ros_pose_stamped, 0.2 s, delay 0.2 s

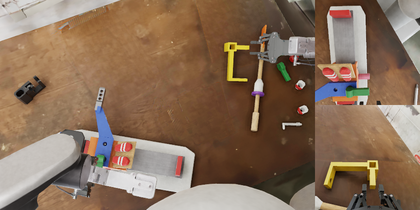R 424 -456 70, 58 68 -46, 81 -42 41, 24. L 273 120 180, 0 -1 -100, -81 59 -1, 26. Camera 154 5 979, 25 -12 -96, -44 -90 0
right_pose: {position: {x: 0.4243, y: -0.4564, z: 0.0704}, orientation: {x: -0.670, y: -0.529, z: -0.511, w: 0.100}}
right_gripper: {position: 0.0241}
left_pose: {position: {x: 0.2731, y: 0.1199, z: 0.1795}, orientation: {x: 0.454, y: -0.891, z: 0.005, w: 0.002}}
left_gripper: {position: 0.0263}

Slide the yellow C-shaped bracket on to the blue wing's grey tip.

right_pose: {position: {x: 0.4312, y: -0.4502, z: 0.0657}, orientation: {x: -0.670, y: -0.528, z: -0.512, w: 0.099}}
right_gripper: {position: 0.0243}
left_pose: {position: {x: 0.2731, y: 0.1199, z: 0.1796}, orientation: {x: 0.454, y: -0.891, z: 0.005, w: 0.002}}
left_gripper: {position: 0.0264}
